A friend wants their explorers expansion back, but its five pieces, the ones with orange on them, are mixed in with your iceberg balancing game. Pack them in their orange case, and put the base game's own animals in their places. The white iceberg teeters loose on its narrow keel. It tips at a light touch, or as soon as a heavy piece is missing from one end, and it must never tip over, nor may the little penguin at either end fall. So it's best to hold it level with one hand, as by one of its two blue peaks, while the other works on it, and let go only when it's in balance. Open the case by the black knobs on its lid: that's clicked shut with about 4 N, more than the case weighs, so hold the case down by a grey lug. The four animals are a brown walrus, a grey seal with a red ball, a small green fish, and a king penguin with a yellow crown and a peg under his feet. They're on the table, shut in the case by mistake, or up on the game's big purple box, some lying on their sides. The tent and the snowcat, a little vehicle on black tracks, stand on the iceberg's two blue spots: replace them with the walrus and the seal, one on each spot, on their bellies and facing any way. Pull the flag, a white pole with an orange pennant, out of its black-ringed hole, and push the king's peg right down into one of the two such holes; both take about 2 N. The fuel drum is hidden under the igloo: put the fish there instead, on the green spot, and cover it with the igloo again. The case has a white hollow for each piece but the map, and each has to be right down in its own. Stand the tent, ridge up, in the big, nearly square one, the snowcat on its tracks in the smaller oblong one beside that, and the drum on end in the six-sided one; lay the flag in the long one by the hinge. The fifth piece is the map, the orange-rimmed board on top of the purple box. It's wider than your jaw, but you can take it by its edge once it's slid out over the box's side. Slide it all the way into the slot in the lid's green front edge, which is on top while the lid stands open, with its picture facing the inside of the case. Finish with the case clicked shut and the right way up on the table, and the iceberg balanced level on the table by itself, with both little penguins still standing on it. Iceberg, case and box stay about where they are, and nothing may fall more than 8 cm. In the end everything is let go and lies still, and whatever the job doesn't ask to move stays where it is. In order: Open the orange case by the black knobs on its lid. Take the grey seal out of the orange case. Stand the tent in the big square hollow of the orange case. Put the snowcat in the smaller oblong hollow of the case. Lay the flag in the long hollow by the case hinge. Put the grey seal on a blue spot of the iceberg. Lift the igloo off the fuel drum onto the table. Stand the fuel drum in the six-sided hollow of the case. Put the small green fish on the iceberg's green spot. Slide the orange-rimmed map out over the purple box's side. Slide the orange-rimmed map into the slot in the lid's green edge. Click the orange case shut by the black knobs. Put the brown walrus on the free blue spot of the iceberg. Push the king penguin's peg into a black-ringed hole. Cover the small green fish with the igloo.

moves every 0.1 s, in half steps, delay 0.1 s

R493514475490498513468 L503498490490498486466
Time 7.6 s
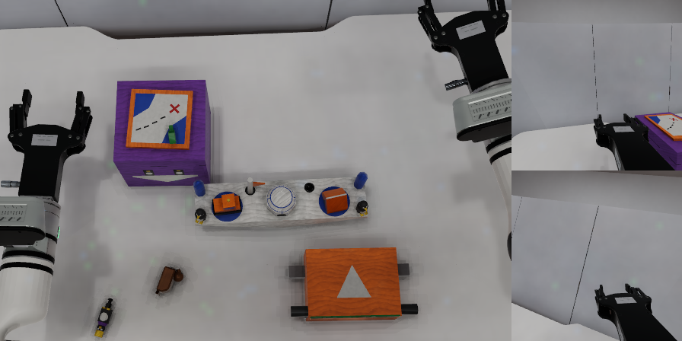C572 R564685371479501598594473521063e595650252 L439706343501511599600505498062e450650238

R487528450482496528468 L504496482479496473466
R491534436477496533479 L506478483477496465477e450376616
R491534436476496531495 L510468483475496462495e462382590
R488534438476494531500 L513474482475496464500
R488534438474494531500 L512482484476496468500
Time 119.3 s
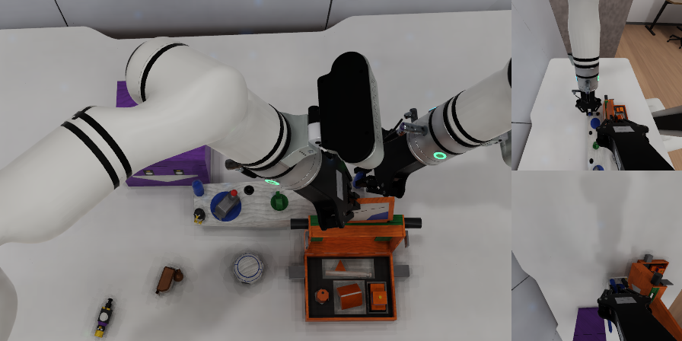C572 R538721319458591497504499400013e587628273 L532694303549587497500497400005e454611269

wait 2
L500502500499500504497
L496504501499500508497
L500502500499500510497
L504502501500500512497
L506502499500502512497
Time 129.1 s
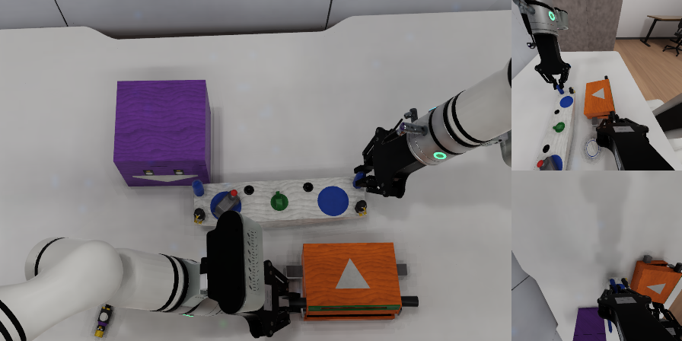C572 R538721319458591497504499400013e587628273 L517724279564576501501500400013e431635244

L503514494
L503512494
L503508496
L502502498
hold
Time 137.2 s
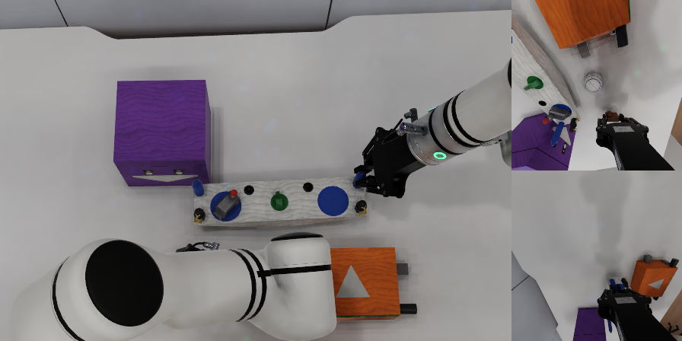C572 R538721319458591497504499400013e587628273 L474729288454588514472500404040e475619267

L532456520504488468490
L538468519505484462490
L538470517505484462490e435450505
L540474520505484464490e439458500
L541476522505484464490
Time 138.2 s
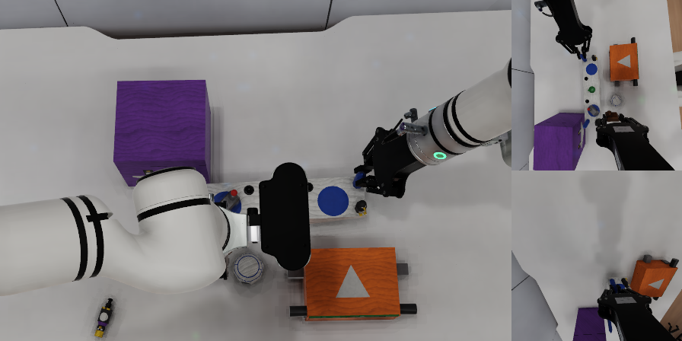C572 R538721319458591497504499400013e587628273 L495715297508598517503517401040e446604268

L545498522505484462490
L545500522505484462490
L545498522505484464490e470526480
L543500522505484464490e475530478
L543502522505484462490
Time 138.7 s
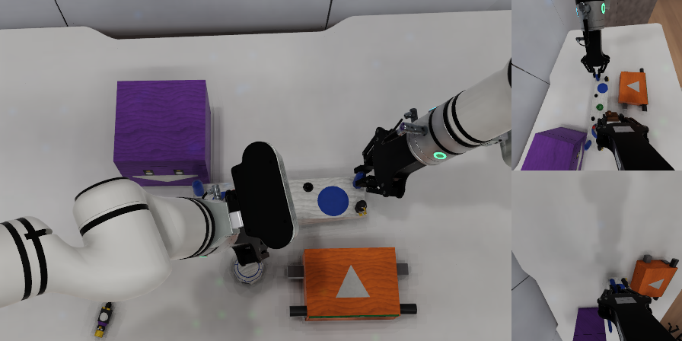C572 R538721319458591497504499400013e587628273 L507714303536590524522517404040e436611262

L542508520505484462490
L544508520503484462490
L546512520503484464490
L543516522503480464490
L527510510499486476490
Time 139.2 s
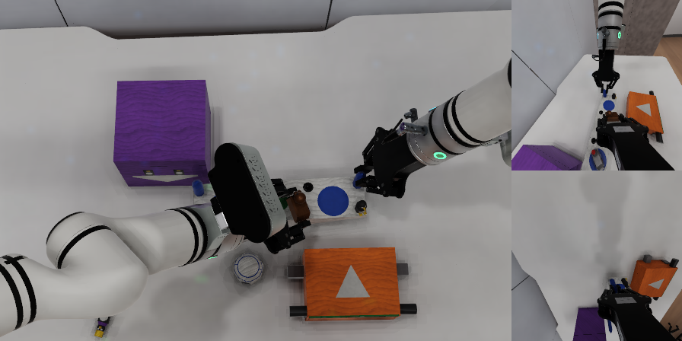C572 R538721319458591497504499400013e587628273 L519716309559573534537513408040e434624254

L519512507495484477490
L522512513501488476490
L525518507498486473490
L514512504496490483490
L512506504498492488490
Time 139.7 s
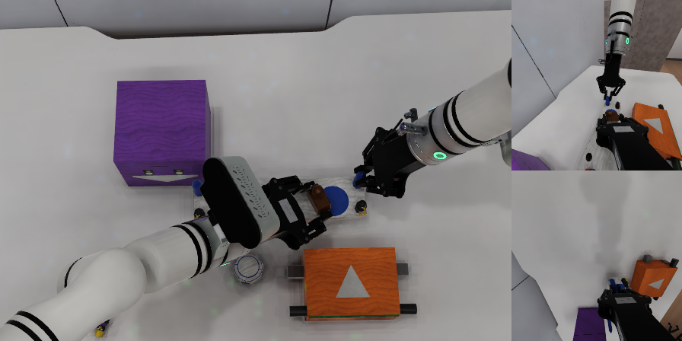C572 R538721319458591497504499400013e587628273 L525720311568561541547506412040e438644239

L511504508502494488490
L514508504498494488490
L514508504498494488490
L513506506500494488490
L512506504500494488490
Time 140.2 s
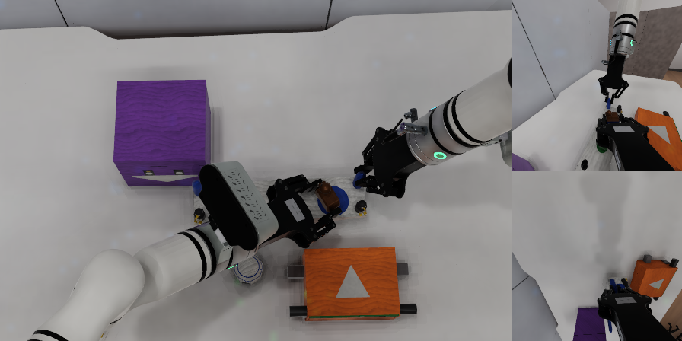C572 R538721319458591497504499400013e587628273 L528721313572554544551502414040e445651234

L510504503499496490490
L504502501499496494490
L502498502
hold
hold
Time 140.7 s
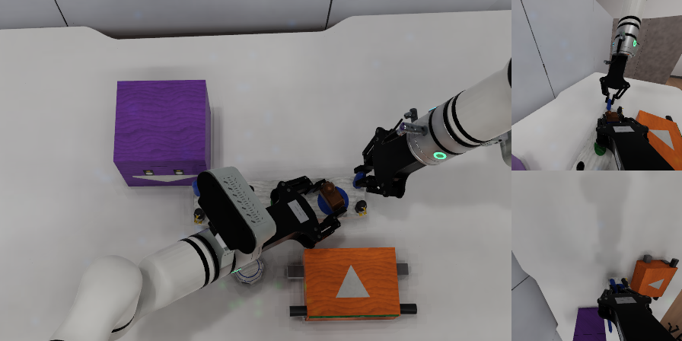C572 R538721319458591497504499400013e587628273 L529722313573550546554499416040e450653232

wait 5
L496502499
L494502499502498498490
L494508499
L498514498
L500510498
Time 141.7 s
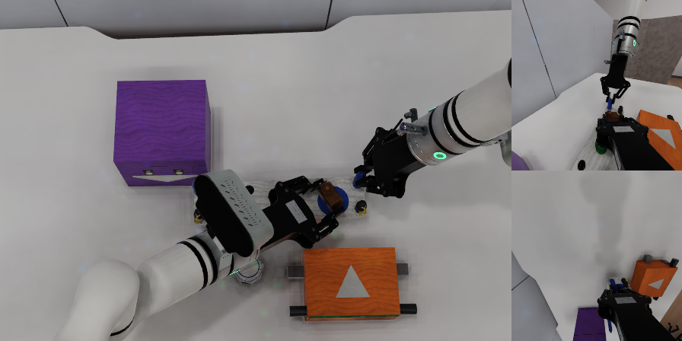C572 R538721319458591497504499400013e587628273 L528723314573549548555500416040e451654231

L502504500
L502500500500500500515
L502498500500500500515e493496505
L502498500500500500513
hold
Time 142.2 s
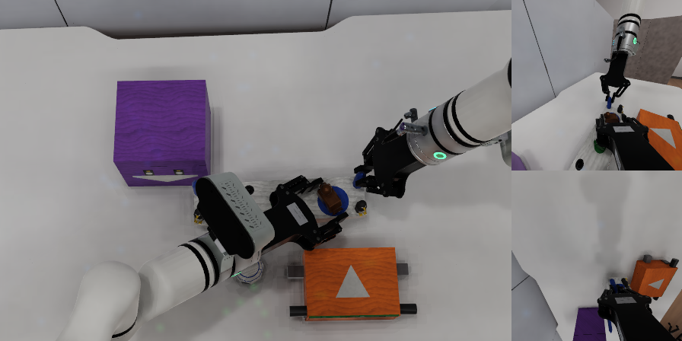C572 R538721319458591497504499400013e587628273 L529724313573549548555499416053e451654232

hold
hold
hold
L498492498
L494484497
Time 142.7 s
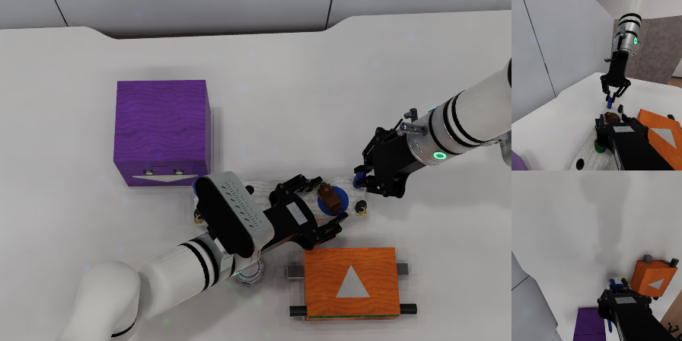C572 R538721319458591497504499400013e587628273 L529723313573549548555499417054e450653231

L470472484500494502500
L447466471500490502500
L432486463499486504500
L430508462497484504500
L431518460497482504500
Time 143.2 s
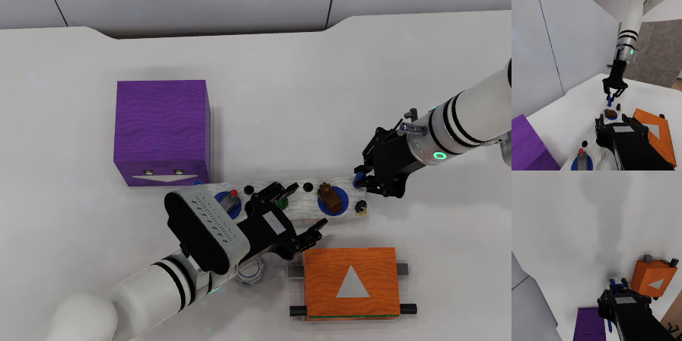C572 R538721319458591497504499400013e587628273 L519717308569550553561499421054e438651223

L455512474498488502500
L457510472498490502472
L446504468500486500472
L430510462498482502481
L455508476496488499500e487492460
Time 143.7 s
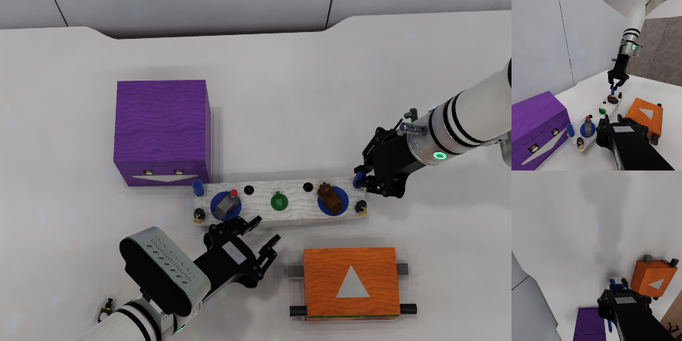C572 R538721319458591497504499400013e587628273 L506720301561551560570499429028e433651209

L457504476498488502500
L446502468498484502500
L431506458498482502500
L455504474498488500500
L457504474496488499500
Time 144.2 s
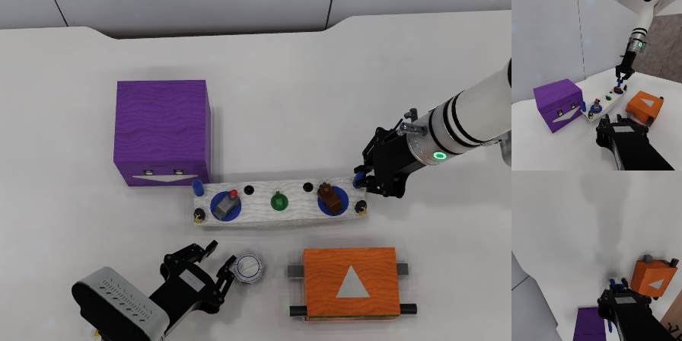C572 R538721319458591497504499400013e587628273 L492721294553553567578500438026e432648196

L448498469498486500500
L431504460498482502500
L457504474498488502500
L461504475498488500500
L450504469498484500500
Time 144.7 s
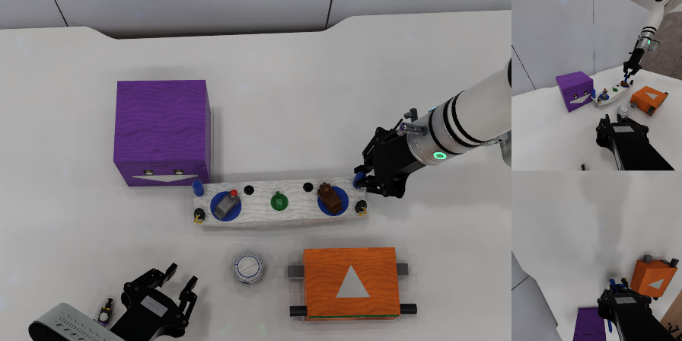C572 R538721319458591497504499400013e587628273 L481721288545554571585500447026e434646184

L433510461496480499500
L461504476498488500500
L463512477498488500500
L452520469498486502500
L440526464496482501500
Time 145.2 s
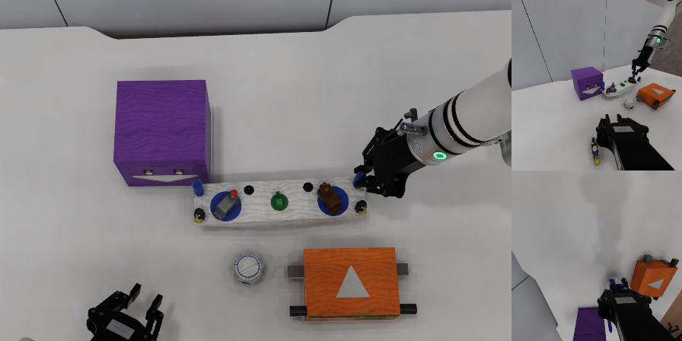C572 R538721319458591497504499400013e587628273 L468723281535555575590500457026e439644176

L463516477498488500500
L472514482500490498500
L472514482500490498500
L470516480498490500500
L478512485498492500500
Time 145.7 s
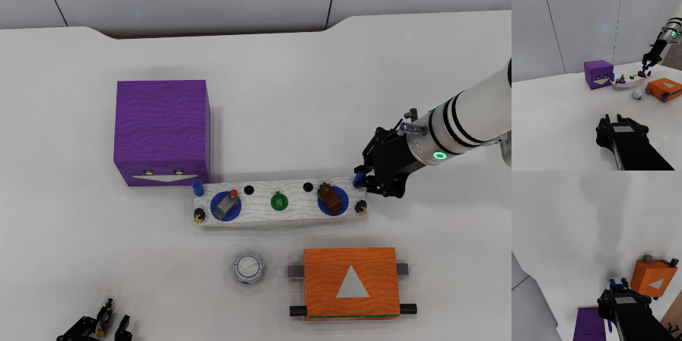C572 R538721319458591497504499400013e587628273 L458728276527556578594501467026e445645172

L483508490498494500500
L487506490
L487506492500496500500
L487508490
L489506492500496500500
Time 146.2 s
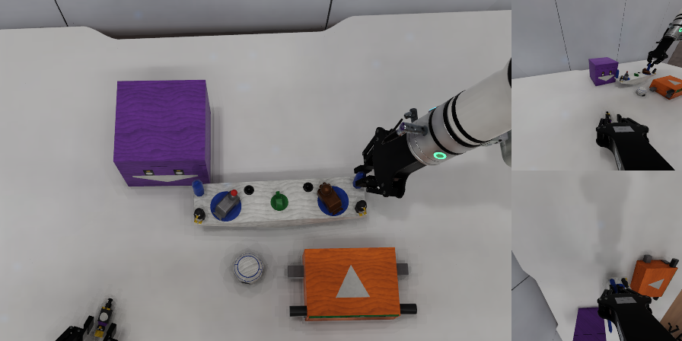C572 R538721319458591497504499400013e587628273 L454730273524557578595501470026e447645171

L489506492500494500500
L493504495
L499502496
hold
hold
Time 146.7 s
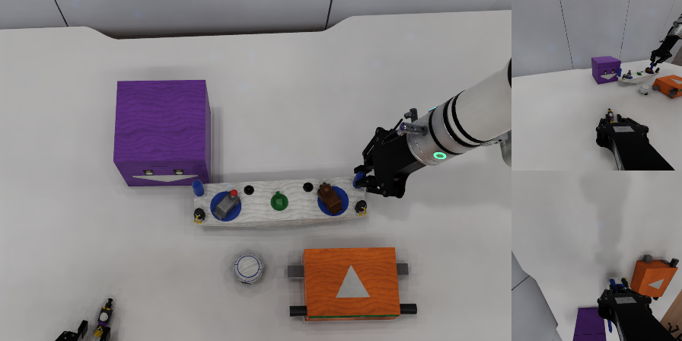C572 R538721319458591497504499400013e587628273 L452731272522557579596501473026e449645171

hold
L502504502
L505508509500498498500
L506512517
L507514525
L504512519
L502506512
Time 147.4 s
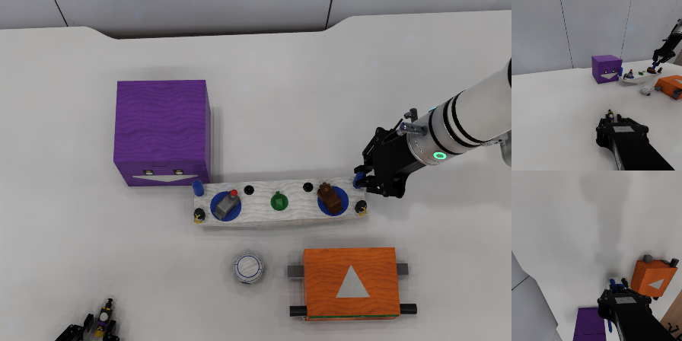C572 R538721319458591497504499400013e587628273 L454733275522557579596500474026e449647174

L499502504500498502475
L497500504500498502475
L500500500500500500486e492498499
L500502498498500500490
L500502500498500500490
